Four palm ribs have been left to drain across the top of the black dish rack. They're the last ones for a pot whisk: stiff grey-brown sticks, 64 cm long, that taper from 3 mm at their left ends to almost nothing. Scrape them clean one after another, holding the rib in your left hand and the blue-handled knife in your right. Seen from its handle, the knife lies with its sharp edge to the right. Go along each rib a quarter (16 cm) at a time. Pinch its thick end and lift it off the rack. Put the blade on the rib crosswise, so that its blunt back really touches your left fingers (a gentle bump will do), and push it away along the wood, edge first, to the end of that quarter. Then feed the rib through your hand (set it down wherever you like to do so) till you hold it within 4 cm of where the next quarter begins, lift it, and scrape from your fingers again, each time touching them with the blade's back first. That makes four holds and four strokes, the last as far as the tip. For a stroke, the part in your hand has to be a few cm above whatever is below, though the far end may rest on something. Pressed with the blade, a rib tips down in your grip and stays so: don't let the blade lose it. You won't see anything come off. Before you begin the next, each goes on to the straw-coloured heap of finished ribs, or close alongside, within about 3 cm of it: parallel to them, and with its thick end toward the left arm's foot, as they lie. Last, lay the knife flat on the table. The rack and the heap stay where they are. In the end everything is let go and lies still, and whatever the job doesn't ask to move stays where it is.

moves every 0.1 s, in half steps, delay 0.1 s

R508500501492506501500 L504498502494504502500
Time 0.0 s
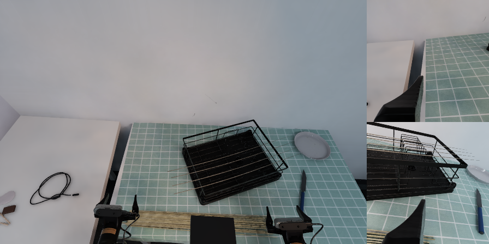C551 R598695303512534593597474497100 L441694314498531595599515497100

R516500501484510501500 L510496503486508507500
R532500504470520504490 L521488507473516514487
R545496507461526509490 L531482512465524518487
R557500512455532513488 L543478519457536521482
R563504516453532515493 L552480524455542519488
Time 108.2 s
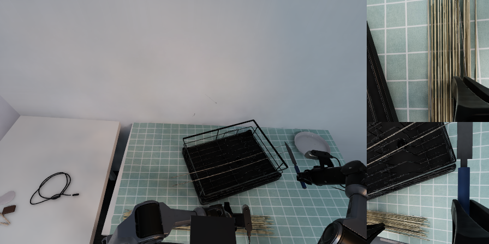C551 R623689330479592533597523498015 L555727294541591507492511401004

hold
hold
L502494500503500486500
L502490500506500474500
L506490502504500476500
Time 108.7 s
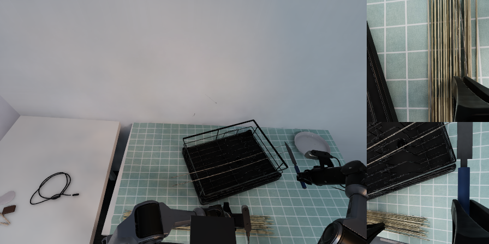C551 R623689330479592533597523498015 L554728294543590507493512401004

L512484503505500482500
L516480505503500488519
L514480503501498490519
L512480503501500492511
L512480503501500492500
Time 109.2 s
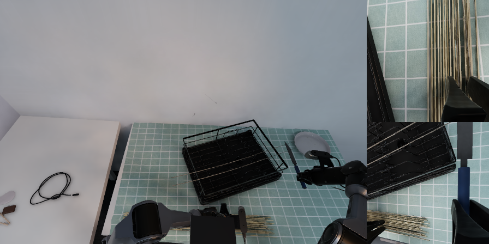C551 R623689330479592533597523498015 L554729294548587509493513401021

L510480503501500492500
L512480503501500492500
L510484501502500494500
R486480499504500502490 L506464502
R470458498508500503490 L504444500
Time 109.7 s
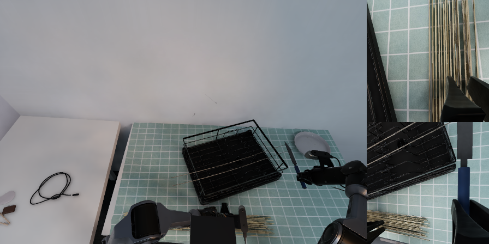C551 R623689330479592533597523498015 L555727294550586509494514401022

R435452490506496504490 L494410502
R405452485506490502490 L486388505498498500500
R372470475500482500490 L473366510
R353488466496478500490 L463352515498496500500
R347498462494478500490 L435372523496494498500
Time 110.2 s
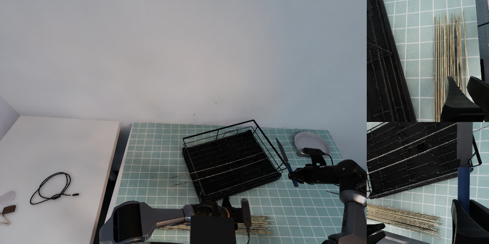C551 R607680328476590535597524506015 L553706295552585510495515401022

R351502460494478498490 L412398530494492496500
R355502460494478496490 L381444540492490497500
R357500464498480496490 L357480546490488497500
R357500468500482496490 L341504551490488495500
R358500470502482496490 L339512551489488493500
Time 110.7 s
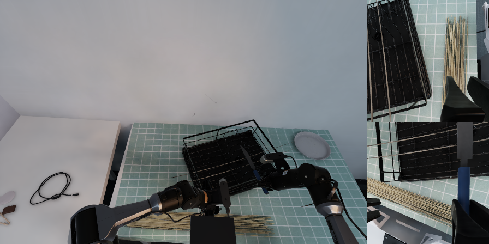C551 R574680320470592525594525523015 L532688305556582512504511401022

R358498472502482498490 L339512551489488491500
R358496474504480498490 L341510549489490489500
R358496478504480498490 L343510547489490489500
R358498480504480498490 L349508545489492489500
R383498486506486500490 L380506532489496489500
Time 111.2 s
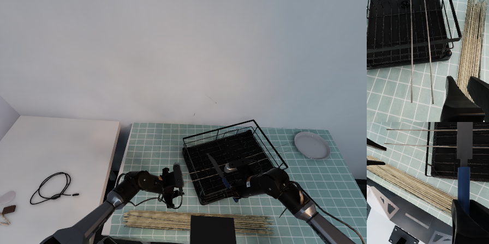C551 R544679313468593518589523538015 L497690319560579515518505402022

R407498490506488500490 L407504520491498491500
R446500500506494500490 L452504503491502493500
R474500506 L483506493492504495500
R491500509 L501506490492506497500
R495498508 L505508488492504497500
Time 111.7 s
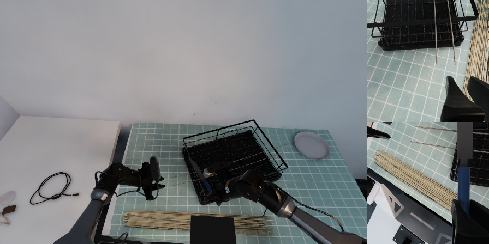C551 R530679310467593517587523544015 L481689324562577517522504403022

R495498508 L505508490492504499500
R495500508 L505508490492504499500
R496500506 L505506492494502498500
R498500504 L504502494
hold
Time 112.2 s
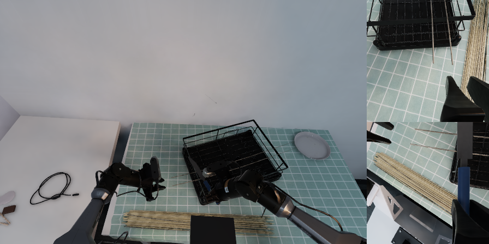C551 R529679311467593518587522545015 L482690323563577514521501402022

hold
hold
hold
L524510506500498498500
L547520513500498496500
L563530518502496494500
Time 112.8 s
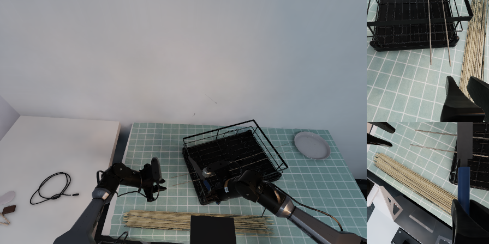C551 R529679311467593519587522545015 L484691322564576512519499402022

L566534524504492494500
L554536522504492496500
L543536519504494498500
L523526514
L511516509
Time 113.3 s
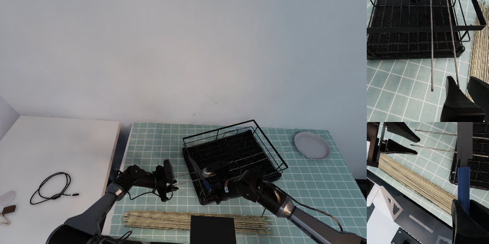C551 R529679311467593519587522545015 L495699325566574514523498403022

L505506508504500502495
L502502506504500502495
L502498504504500502494
L500498506504500502494
L500498506504500500494
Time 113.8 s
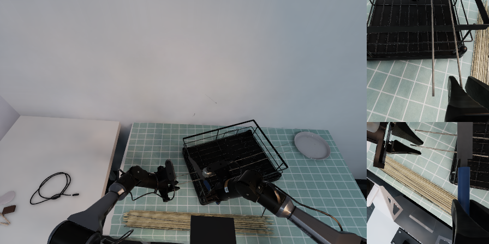C551 R529679311467593519587522545015 L496700326566574514523498403015

L500498504504500500495
L500498504502500500495
L500498502500498500495
L500498500500500500495
hold
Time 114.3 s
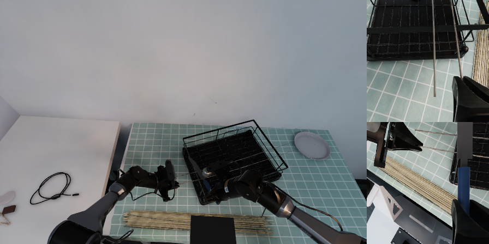C551 R529679311467593519587522545015 L496700326565574515523500403003

hold
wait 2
L502474502501500492507
L504448502505500486500
L533434508507486481500
L559430514507472481500
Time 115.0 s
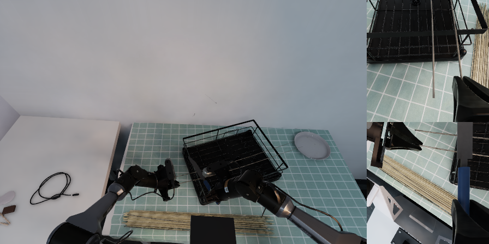C551 R529679311467593519587522545015 L496698326567573515523500403003

L576442521505460484500
L578450527505454486500
L550466523503468490500
L521478517504482494500
L505488510504494498500
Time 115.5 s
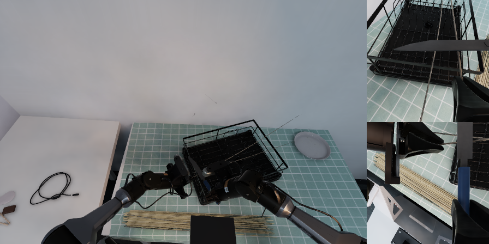C551 R529679311467593519587522545015 L510688328569566532543499410003

L501492508
L500494504
L500494504
L500494504
L500496502
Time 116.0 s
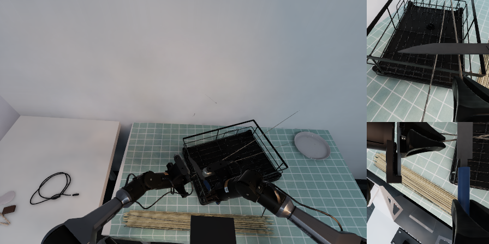C551 R529679311467593519587522545015 L510688329568565533544499410003

L500496502
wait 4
R495518492
R489538487
R485538485
R481530487
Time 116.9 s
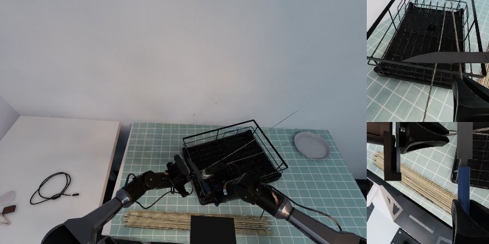C551 R528682310467593519587522545015 L510687330568565534545500411003

R475516488
R471514484
R481512487
R491510493
R507508508
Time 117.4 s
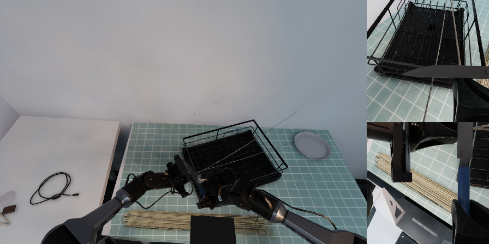C551 R524684308467592520587522543015 L510687330568565534545500410003

R518506523
R530506534496496496490
R541504541
R553502538492498497490
R562502532488498495490
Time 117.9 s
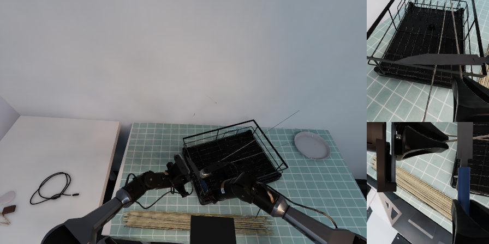C551 R528684314466592521587522545015 L510687330568565534545500410003

R568502527487498493490
R570504525487498493490
R568508523490498495490
R568512523492498497490
R566514525492498499490
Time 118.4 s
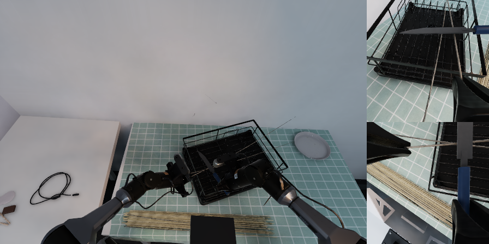C551 R541684322469593517587521544015 L510687330568565534545500411003

R564518524494498500490
R558520520494496500490
R551522516494496500490
R532518506492498501490
R518514497492498501490
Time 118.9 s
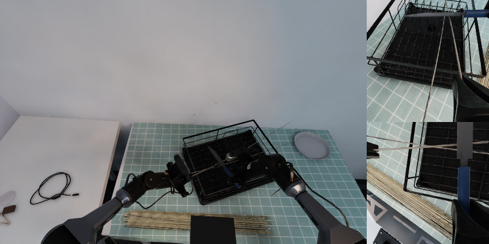C551 R553685328468593517587521545015 L510687330568565534545500411003

R505510490492498501490
R503508488492498501490
R501508488492500501490
R501508488492500501490
R501508490494500500490
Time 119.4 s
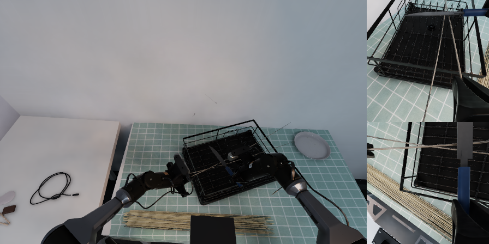C551 R554686329468593517587522545015 L510687330568565534545500411003

R501506492
R502504496
hold
hold
hold
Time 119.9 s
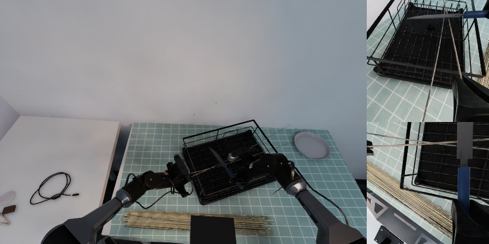C551 R554687328468594514587523545015 L510687329568565534545500410003

R504478502 L481500517502506498500
R506454506 L462500535504512496500
R481448513504514502490 L442504556504522494500
R453452523510530501490 L430512567501528492500
R438466530512540503490 L428524565500534494500
R434472533514540503490 L428530561498536496500
